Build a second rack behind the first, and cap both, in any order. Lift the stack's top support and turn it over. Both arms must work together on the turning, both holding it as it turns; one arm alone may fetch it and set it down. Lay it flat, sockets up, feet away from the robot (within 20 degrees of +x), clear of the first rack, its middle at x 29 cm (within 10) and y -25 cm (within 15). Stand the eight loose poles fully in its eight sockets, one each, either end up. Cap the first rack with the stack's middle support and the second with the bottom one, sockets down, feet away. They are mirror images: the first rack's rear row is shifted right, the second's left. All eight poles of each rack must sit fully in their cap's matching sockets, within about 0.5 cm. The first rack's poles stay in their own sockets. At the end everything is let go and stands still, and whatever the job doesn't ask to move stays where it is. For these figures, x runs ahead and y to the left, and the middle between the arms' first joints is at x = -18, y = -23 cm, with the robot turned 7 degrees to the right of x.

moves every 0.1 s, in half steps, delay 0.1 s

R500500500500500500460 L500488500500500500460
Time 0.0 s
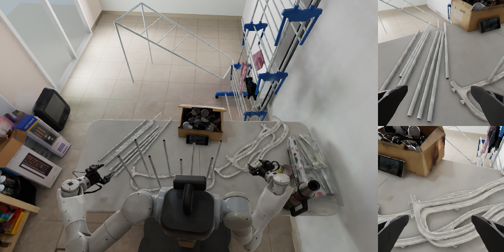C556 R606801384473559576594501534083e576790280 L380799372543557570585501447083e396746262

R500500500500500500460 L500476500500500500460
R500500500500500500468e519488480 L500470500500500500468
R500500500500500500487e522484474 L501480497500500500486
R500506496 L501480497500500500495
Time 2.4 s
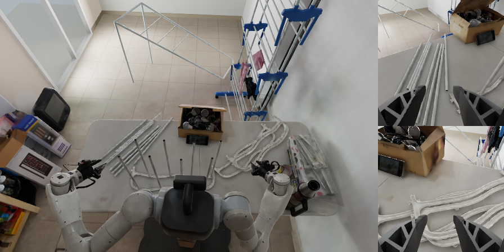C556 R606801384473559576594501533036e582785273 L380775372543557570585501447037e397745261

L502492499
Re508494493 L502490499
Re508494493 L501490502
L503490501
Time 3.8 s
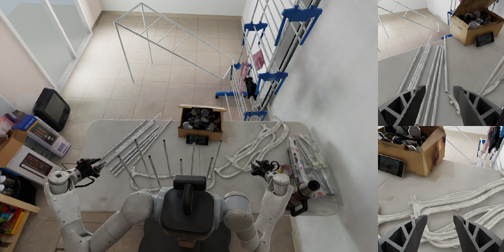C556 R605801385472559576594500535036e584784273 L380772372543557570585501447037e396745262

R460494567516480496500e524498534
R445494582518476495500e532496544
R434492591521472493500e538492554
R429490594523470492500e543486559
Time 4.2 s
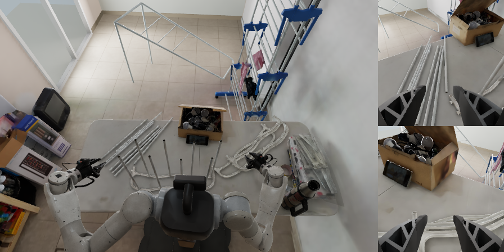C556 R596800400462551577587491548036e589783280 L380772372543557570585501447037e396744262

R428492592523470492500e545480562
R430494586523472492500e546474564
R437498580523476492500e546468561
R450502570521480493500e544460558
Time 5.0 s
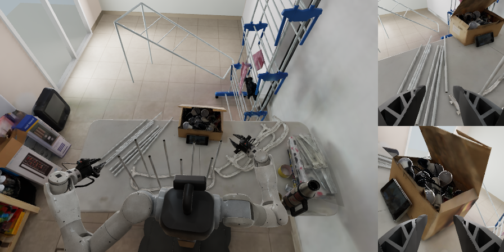C556 R576798430443531576567463564036e607769302 L380772372543557570585501447037e396744262

R546504524514502492500e529452527
R557504518512504493500e525456520
R563500513509506492500e521460516
R558496508508506493500e517468509
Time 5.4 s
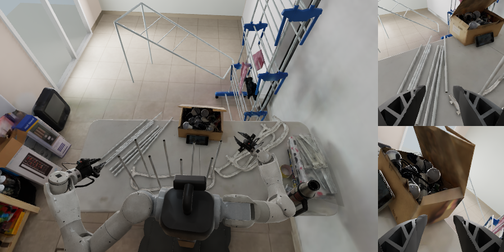C556 R586799435447526581566453559036e613760307 L380772372543557570585501447037e396744262

R545494506507506496500e510476506
R527496503505504497500e506486503
R510498501e503494501
hold
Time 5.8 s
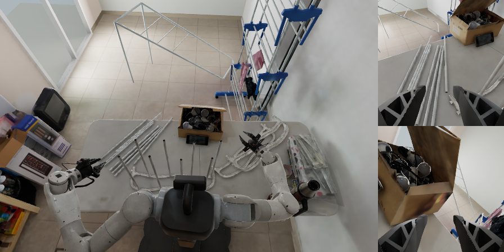C556 R594799435450524583566449554036e615756308 L380772372543557570585501447037e396744262

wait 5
R498498501e499500503
R493496504500500504500e499500505
R484494512500502512500e499500510
R478490517501504518500e496500514
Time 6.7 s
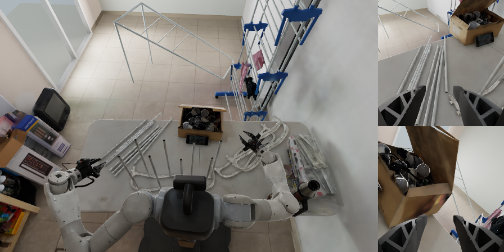C556 R593798436450522584568450554036e615755309 L380772372543557570585501447037e396744262

R471490521501506522500e496500516
R469488527501508525500e496500521
R466490529499510526500e495498524
R469492531498512529500e494496526
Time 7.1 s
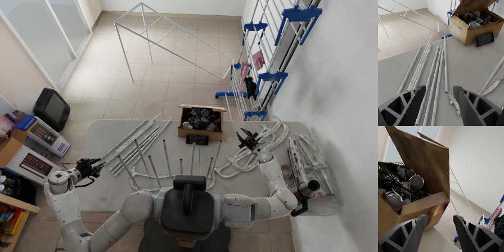C556 R588795441452513587579462549036e615755313 L380772372543557570585501447037e396744262

R468498532495514531500e495496531
R473502534493516532500e493494532
R479508533490518531500e492490534
R487518530487520530500e493486536
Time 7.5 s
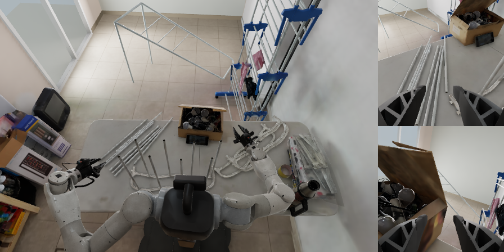C556 R584795448462507592591485539036e613754319 L380772372543557570585501447037e396744262

R495528528484522528500e491482537
R505538525482524524500e491480537
R515544519478528522500e493476536
R528552512476530518500e493474536
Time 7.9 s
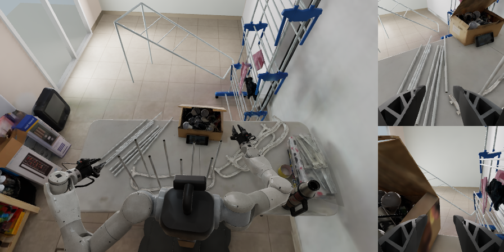C556 R585801454478512597597509521036e612750326 L380772372543557570585501447037e396744262

R536556502474532515500e492470534
R550558495474534510500e493468532
R561556486474534508500e494466529
R573554474474536503500e493464527
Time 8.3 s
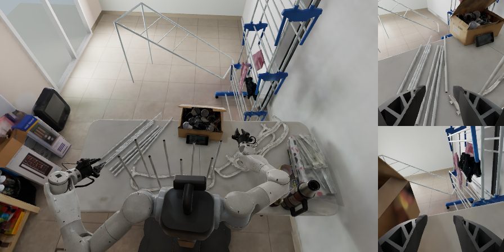C556 R596814454502530595597521492036e610744333 L380772372543557570585501447037e396744262

R584548466475536501500e495462524
R587540459474536499500e494462522
R592532452477536497500e495462519
R592520447479536496500e496464516
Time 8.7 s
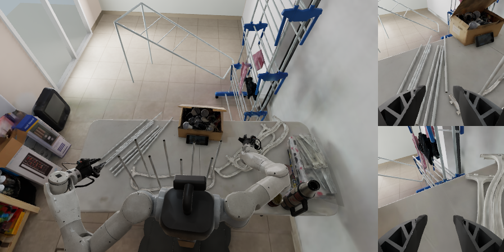C556 R614824445527547584590518460036e609737338 L380772372543557570585501447037e396744262

R592514443480534493500e496466514
R582506446483530494500e495468512
R574502448485528495500e496472509
R564496454488524495500e497476506
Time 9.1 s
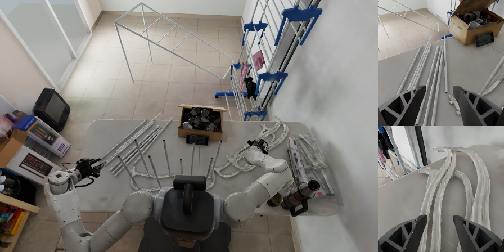C556 R633827433549556567577508437036e609730340 L380772372543557570585501447037e396744262

R552494461491520496500e498482504
R536496470494514497500e498488504
R518498483496508498500e498494504
R504500495e498498501
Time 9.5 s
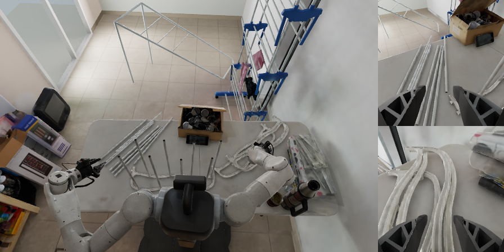C556 R644826426559558556568502427036e608727341 L380772372543557570585501447037e396744262

hold
hold
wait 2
R494512501
R491522505501498502500
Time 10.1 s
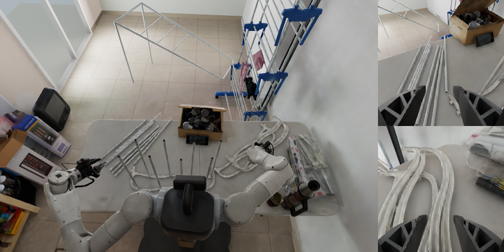C556 R644826426559558555567501426036e608727341 L380772372543557570585501447037e396744262

R492520502
R494520501
R490524506
R491522505501498502500
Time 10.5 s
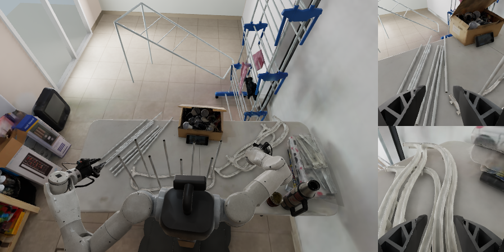C556 R642831426559558556568502427036e607730343 L380772372543557570585501447037e396744262

R497516502
R502516499
R500518500
R499518498
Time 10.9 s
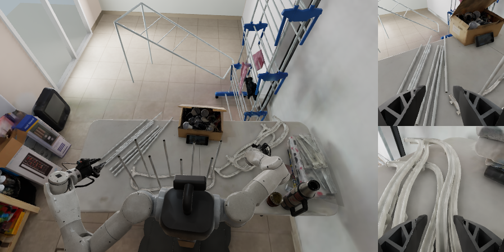C556 R641834427558559557569503427036e605732344 L380772372543557570585501447037e396744262

R500510500
hold
R498500501500500500464
R497502499498500501464
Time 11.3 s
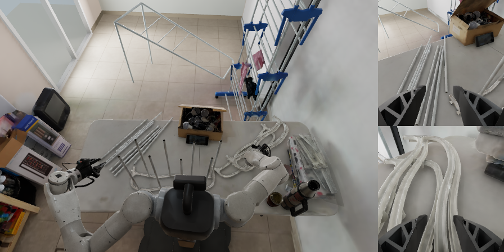C556 R642836427558558557569503427029e605734344 L380772372543557570585501447037e396744262

R498502501500500500479
R498500501500500500486
R499500498500500500486
R499500498500500500486
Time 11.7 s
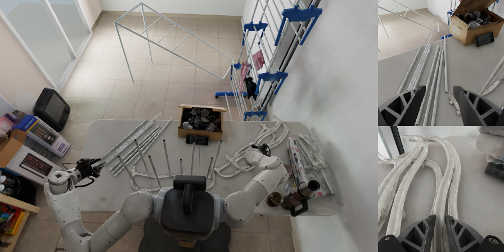C556 R641836427558558557569503427014e605734344 L380772372543557570585501447037e396744262

R500482500
R500464500
R516430500
R530406497
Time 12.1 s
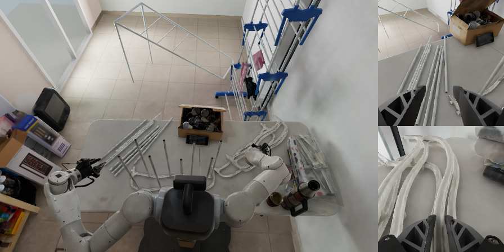C556 R641832426558559556569502427014e607730342 L380772372543557570585501447037e396744262

R539392496
R535394496
R521434500
R506476503
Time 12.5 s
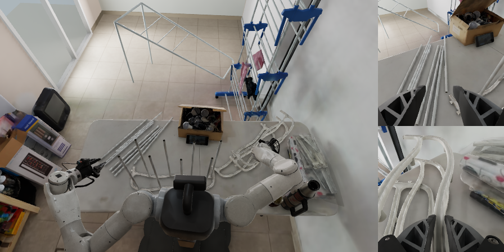C556 R648813425558559556569502427014e613719334 L380772372543557570585501447037e396744262

hold
hold
hold
R499492505501498502490e502496496
R490474522505488501490e506488490
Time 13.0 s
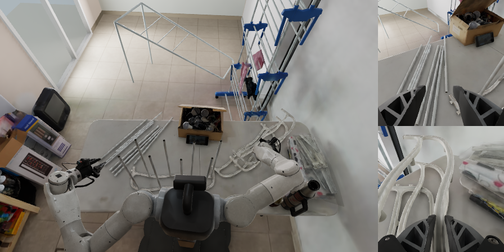C556 R648812425557559557569503427014e614717332 L380772372543557570585501447037e396744262

R474448543513474502490e509478479
R456426553517464506490e512470468
R438410554520458507490e514464460
R419398548523450508490e514466453
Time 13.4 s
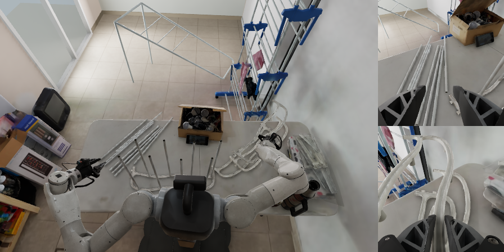C556 R640801433542555573582511445014e615713327 L380772372543557570585501447037e396744262

R398394535522444510490e515468445
R386394519521444513490e515476441
R373396504521442513490e513484442
R368402486521442513490e512492445
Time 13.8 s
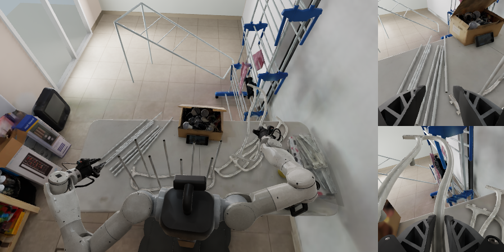C556 R617781439503544590596524486014e618708317 L380772372543557570585501447037e396744262

R371412472519446512490e511498450
R382422464516452512490e510504457
R399434464512460509490e508506466
R425452469508470507490e505506476
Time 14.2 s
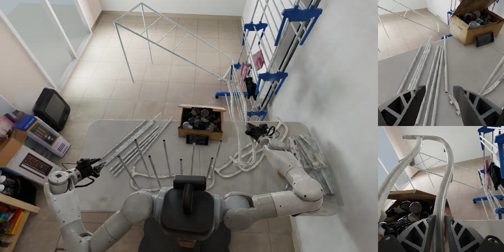C556 R591764433464532588591531526014e620707307 L380772372543557570585501447037e396744262

R454470480507482505490e504504486
R484486493504492502490e501502495
R497494499
R501496502
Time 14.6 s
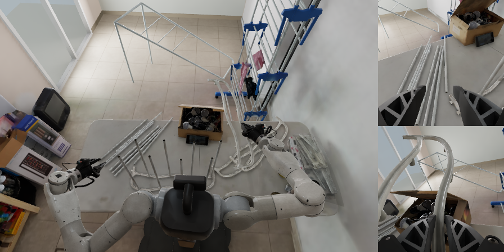C556 R583760430453528584587533537014e621708305 L380772372543557570585501447037e396744262

hold
hold
R498490504501498497490e498496501
R491470508506488490490e496484509
R478444515510476481490e490470522
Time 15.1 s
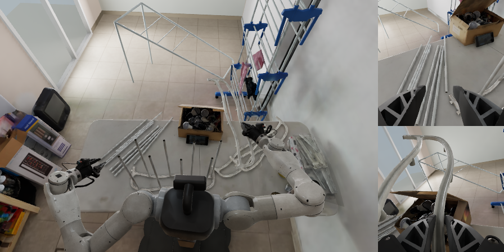C556 R582758430452528583586531540014e621707306 L380772372543557570585501447037e396744262

R464422521511466475490e482458533
R441408522513458470490e474450547
R419406516511450466490e466446557
R398408507506444467490e457448566
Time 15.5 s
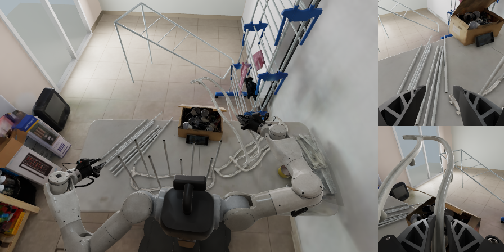C556 R572742433436534569576511565014e616699313 L380772372543557570585501447036e396744262

R383414500504444468490e449456573
R371424488502444471490e446464575
R369434476496444477490e442474577
R375446470495450482490e440484573
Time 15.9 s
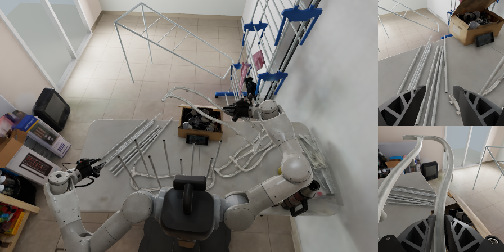C556 R547726430422549538542496591014e606690327 L380772372543557570585501447036e396744262

R387456468493458488490e446492563
R407466466492464491490e452498553
R432474474494474497490e463502540
R462484485496486500490e479502524
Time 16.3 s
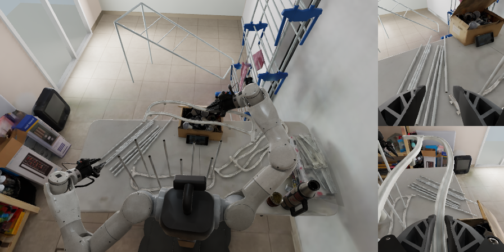C556 R525717423419558511513499599014e596688339 L380772372543557570585501447036e396744262

R486494496e492502509
hold
hold
hold
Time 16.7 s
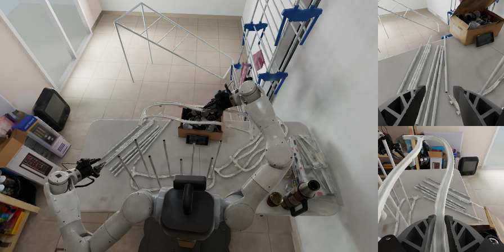C556 R522716422419558507509500600014e594688342 L380772372543557570585501447036e395745263

hold
L525472527510510497500e490504515
L589394587536532491500e468514557
L664296630564558487500e447514604
L711226607580576487500e441496635
L630330546547546494500e467490583
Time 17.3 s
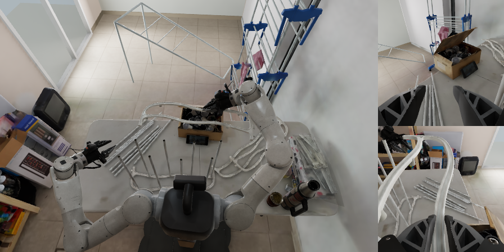C556 R522716422419558507509500600014e594688342 L404741390568529567566516426036e389746276

L618340504542542497500e475478574
L645302479552552494500e474462588
L621344470541542499500e481462571
L542446485514516501500e494484526
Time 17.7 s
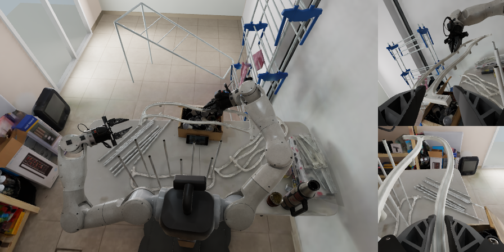C556 R522716422419558507509500600014e594688342 L433703391589506545538542418036e383741294

L505490497
L498500501
hold
hold
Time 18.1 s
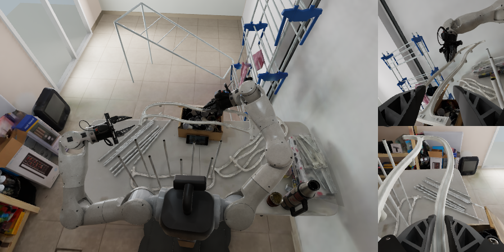C556 R522716422419558507509500600014e594688342 L436699390591505541535545418036e382738297

L505498501e499498503
L521494504497506499500e496486514
L544490509492514502500e493466532
L562488515490518506500e492448546
L577488518486522508500e495434556
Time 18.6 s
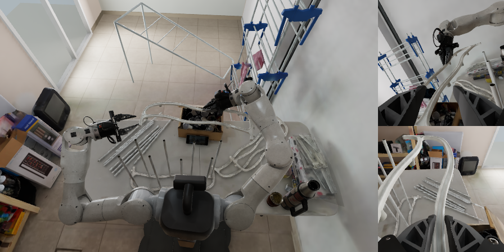C556 R522716422419558507509500600014e594688342 L442697391594507535528543414036e381734301

L590492520483524510500e502422564
L601498520480524514500e510412570
L608502519478522517500e522402570
L608506516477520520500e533396566
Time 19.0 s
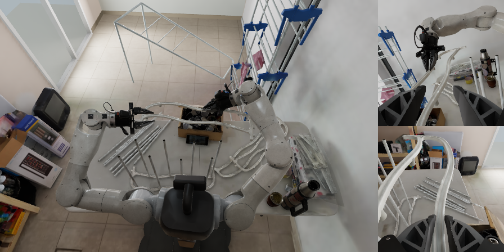C556 R522716422419558507509500600014e594688342 L463696395597519515509532406036e383717315

L607514515478518522500e546396564
L603522515477512525500e559398559
L597526513480508525500e567402549
L589532511483506526500e575410542
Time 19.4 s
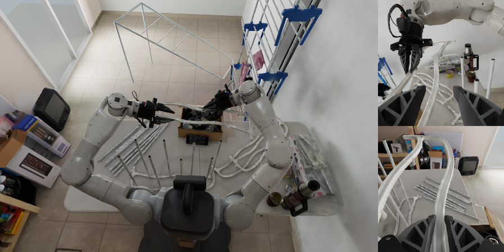C556 R522716422419558507509500600014e594688342 L486699397593536499493516401036e393695328

L578534511485502527500e577422534
L566532511487500526500e575434526
L554530510491498521500e571444519
L540526509494498517500e560458512
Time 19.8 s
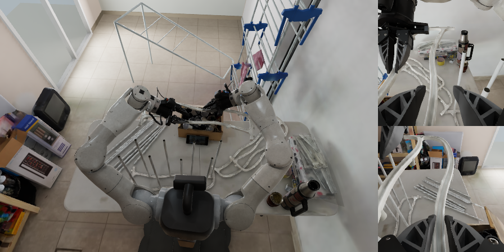C556 R522716422419558507509500600014e594688342 L503706399585552492489503401036e408679335

L527518507496498514500e543472507
L516510504498498508500e525484504
L506504503e510494501
hold
